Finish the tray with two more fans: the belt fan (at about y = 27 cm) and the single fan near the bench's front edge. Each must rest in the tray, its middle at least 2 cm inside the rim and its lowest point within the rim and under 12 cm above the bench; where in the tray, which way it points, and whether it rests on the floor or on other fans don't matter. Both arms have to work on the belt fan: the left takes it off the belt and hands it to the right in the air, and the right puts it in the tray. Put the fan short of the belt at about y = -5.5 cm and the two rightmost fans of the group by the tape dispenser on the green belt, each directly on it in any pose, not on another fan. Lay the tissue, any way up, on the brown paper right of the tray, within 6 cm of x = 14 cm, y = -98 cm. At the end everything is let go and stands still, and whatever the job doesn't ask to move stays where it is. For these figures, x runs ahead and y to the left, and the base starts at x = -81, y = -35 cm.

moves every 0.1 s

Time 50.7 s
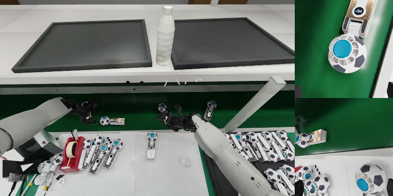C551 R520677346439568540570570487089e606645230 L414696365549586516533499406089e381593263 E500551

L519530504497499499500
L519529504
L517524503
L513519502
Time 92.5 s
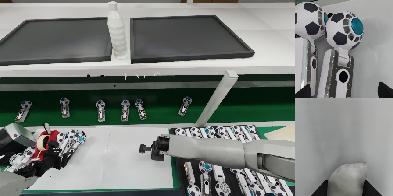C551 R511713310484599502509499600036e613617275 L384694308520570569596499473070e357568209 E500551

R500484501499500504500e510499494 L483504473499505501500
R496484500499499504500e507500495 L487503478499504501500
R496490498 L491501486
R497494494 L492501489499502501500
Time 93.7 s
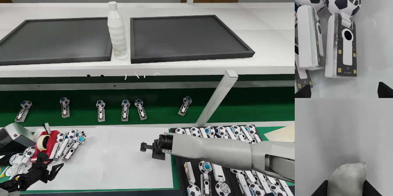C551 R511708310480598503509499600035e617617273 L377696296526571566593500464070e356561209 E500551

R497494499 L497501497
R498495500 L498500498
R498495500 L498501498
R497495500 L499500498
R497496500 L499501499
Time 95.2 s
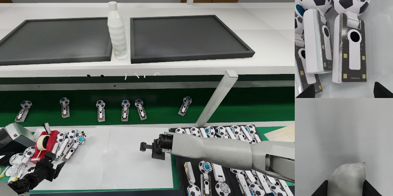C551 R511707310479598502509499600035e617616273 L378698299507571570591524467061e357565208 E500551

L518503516504498516500
L519504518504498515500
L518505519505498515500
L514509522504498512500
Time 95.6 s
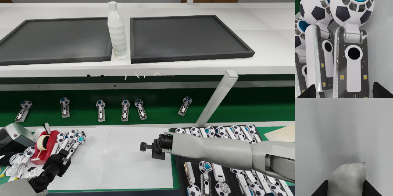C551 R511707310479598502509499600035e617616273 L382700305488567573583547471059e359576207 E500551

L511512521502499507500
L506510521502499505500
L502504514502499503500
L500503511
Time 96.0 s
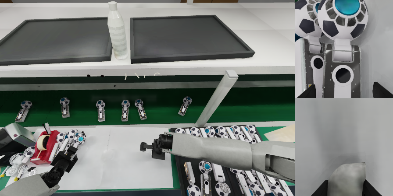C551 R511707310479598502509499600035e617616273 L385704310484565574581552472059e363586207 E500551

L498504510
L497505511
L501504509
L501503508
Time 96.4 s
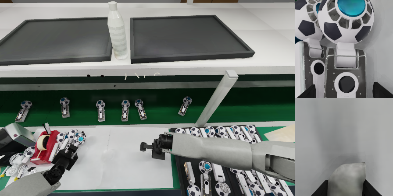C551 R511707310479598502509499600035e617616273 L384706313483565575581552473059e364588207 E500551

L499503508
L499503509
L500503508
L501501506
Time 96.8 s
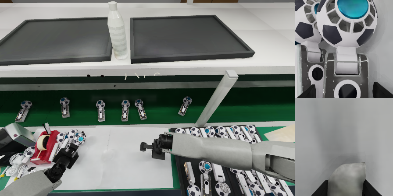C551 R511707310479598502509499600035e617616273 L383707315483564575581552473059e365591208 E500551

L501500503
L500499502
L500499502
L500499502
L500499502
L501499502
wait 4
R502489499501503505500 L500499501500500501495
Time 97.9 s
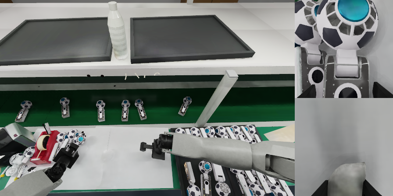C551 R510706310478598503509499600035e618616272 L383707316483564575580553473058e365591208 E500551

R505478498501506508500 L500499501500500501495
R510472495501509511500 L500500501500500500494
R513472492501511511500 L500500500500499500494
R516473489501512512500 L500500500501499500494
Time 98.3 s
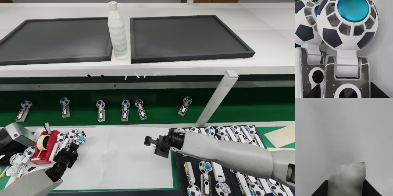C551 R513693311464593510523498597035e628616262 L383707316483564575580553473048e365591208 E500551

R517474489501512511500e533491470 L500500500500500500494
R523478492501513510500e534487472 L500500499500500500494
R528478497502513509500 L500500499500500500494
R534483506504514506500 L499500500500500500495
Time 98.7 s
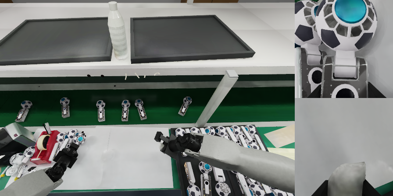C551 R522681312454586522541499591035e640612251 L384707316483564575580553473044e365591208 E500551

R537494497501513504500 L499500500500500500495
R537502496500512503500 L501495499500500499507
R537503499500512502500 L502491499499500498500
R538502504500512501500e520482483 L502484500499500497500
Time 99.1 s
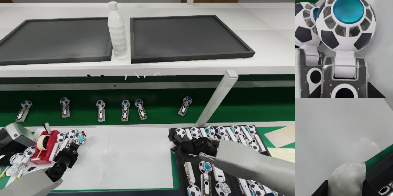C551 R536681312455584531557500582035e649608240 L385706316484565574582551473043e364589208 E500551

R537502504501512502500e519481485 L500480501499500497500
R537500506502512502500 L500478500499500497507
R538500506501512501500 L501478500499501497500
R537503502500512501500 L502479500499501496500
